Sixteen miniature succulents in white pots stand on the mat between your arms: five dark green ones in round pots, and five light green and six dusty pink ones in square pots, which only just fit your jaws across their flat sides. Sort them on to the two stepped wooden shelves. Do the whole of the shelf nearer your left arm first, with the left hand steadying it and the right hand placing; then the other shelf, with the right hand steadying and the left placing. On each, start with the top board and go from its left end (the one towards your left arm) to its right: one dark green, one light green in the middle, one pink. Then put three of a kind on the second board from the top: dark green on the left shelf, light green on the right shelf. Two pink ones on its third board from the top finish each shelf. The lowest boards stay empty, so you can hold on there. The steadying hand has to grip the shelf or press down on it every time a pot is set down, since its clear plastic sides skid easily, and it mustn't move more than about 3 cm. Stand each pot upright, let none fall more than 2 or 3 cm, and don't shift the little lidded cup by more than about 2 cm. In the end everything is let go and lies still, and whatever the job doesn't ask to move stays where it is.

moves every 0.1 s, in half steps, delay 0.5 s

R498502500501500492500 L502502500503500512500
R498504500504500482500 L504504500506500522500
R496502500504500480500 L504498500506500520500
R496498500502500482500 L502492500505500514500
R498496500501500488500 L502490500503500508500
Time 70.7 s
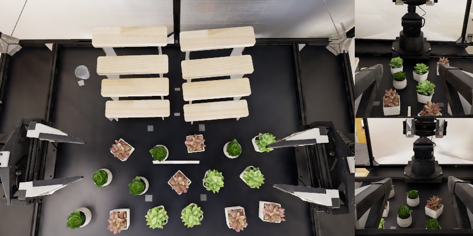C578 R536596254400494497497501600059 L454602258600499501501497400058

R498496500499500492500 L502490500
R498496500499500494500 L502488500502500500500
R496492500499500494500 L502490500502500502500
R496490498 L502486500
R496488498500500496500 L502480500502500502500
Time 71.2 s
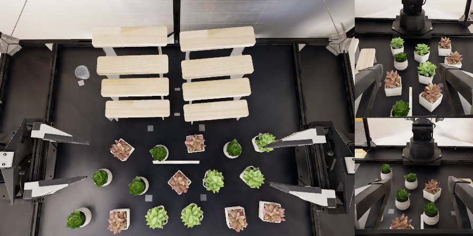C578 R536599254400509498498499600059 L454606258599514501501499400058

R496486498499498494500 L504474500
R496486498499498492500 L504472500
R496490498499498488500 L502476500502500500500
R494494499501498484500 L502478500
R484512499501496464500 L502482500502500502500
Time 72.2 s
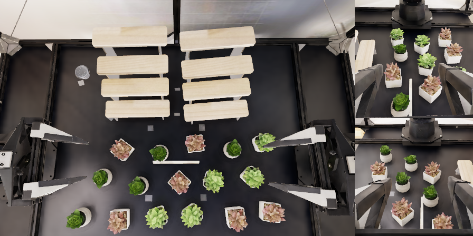C578 R535600254404527497497499600059 L454606258598521501501499400058

R402570525502432474500 L489576557498498526460
R406566524500426482500 L485580560493498517460
R412562526499424492500 L485582558491498509460
R416560529498422496500 L485582556490498503475
R418558531496422502500 L483582556490500499489
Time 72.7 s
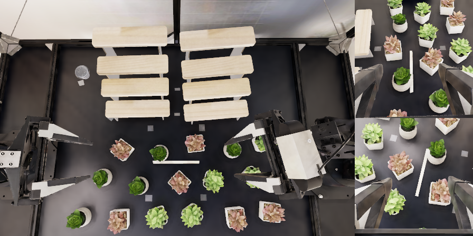C578 R519617258431569479468497595059 L454614260589546500499503400058

R422556529494420505500 L481584556490498495500
R426556529493422507500 L481582562491496489500
R430556528492422505500 L482580564490494483500
R442544525492436505500 L486572573492492477500
R456532520493448507500 L491564583492488473500
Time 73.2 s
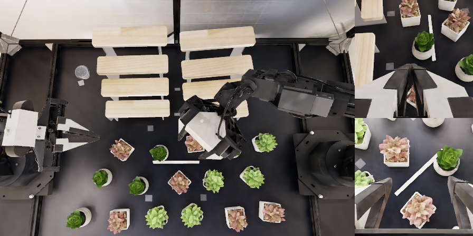C578 R500636266461576448420501560059 L450633274584555499497504400000

R469510511497462506500 L496554571494490478500
R476498506499474506500 L501544554497492484500
R486480501499484508500 L505530538501496490500
R491472493499490508500 L506522528501498494500
R495466490499494508500 L504512522
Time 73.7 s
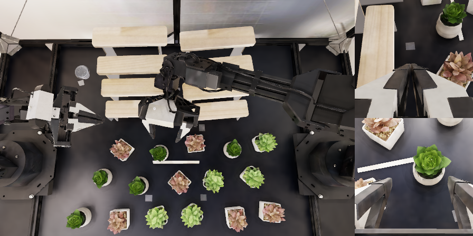C578 R486654273494572431401503513059 L446652289589546499498501400000

R495466488501496508500 L503504516
R495466488501496508500 L503496510504498496500
R495466490501496508500 L505490508506500495500
R495468490501496506500 L505488506506500495500
R495470490501496506500 L504488504506500495500
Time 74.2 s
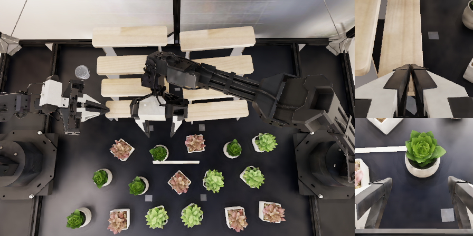C578 R483657275501571430400504503059 L446662296590543500502497400000

R495476494 L504486504506500495500
R498488498 L502486502506500495500
R500494502 L502488502504502496500
L502492500
L500494502
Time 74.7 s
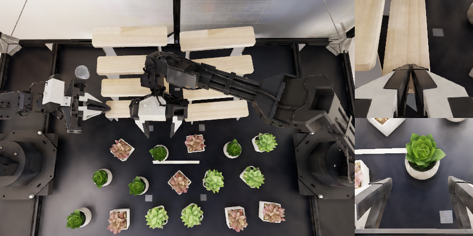C578 R483655274501571430400502501059 L446663297590543501503497400000

L500496502
hold
hold
hold
L500504502
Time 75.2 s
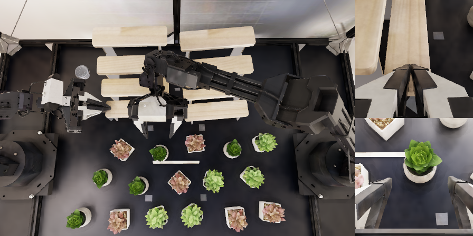C578 R483653274500571430400501501059 L446662297591541501502498400000

L500516500
L500518500
L500522502
L500526502500500502500
L500524500
L498518500
L498516498
L496514496496500504500
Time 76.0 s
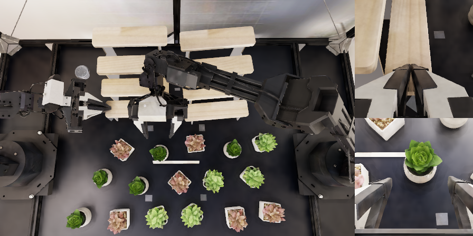C578 R483653274500571430400501501059 L446663298591541501502500400000

L496514496496500504500
L496514496496500504500
L496514498497500506500
L496514496497500506500
L496514496497500506500
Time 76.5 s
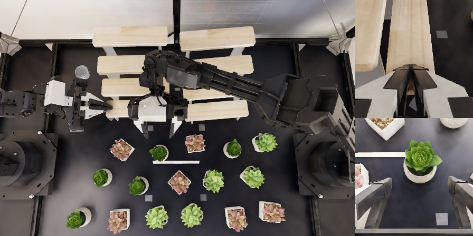C578 R483653274500571430400501501059 L447664298592539502501501400000

L496514496496500504500
L496514496496500504500
L496514496497498506500
L496514496497498506500
L496512496496500504500
L496514496496500504500
L496514496496498504500
R499526484 L496514496496498504500
R497552470498500500500 L496514496496500504500
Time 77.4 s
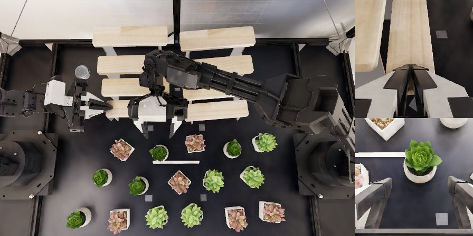C578 R483653274500571430400501501059 L447664298592539501501501400000

R497562464 L495514494497500506500
R496560460 L496514496496500504500
R499544470 L496514496497498506500
R500532480 L496514496496498504500
R503522488 L495514494497500506500
R503520492 L496514496496500504500
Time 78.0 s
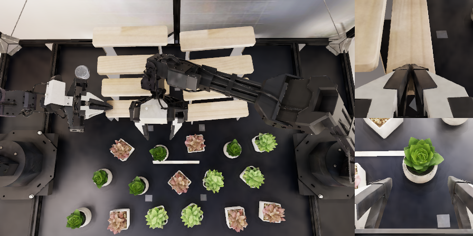C578 R483659272498571430400500502059 L447664298592539501501501400000

R503520492 L496514496496500504500
R503520492 L496514496496498504500
R501516492 L496514496496498504500
R501510492 L496514496497500506500
R499504494 L495516494497500506500
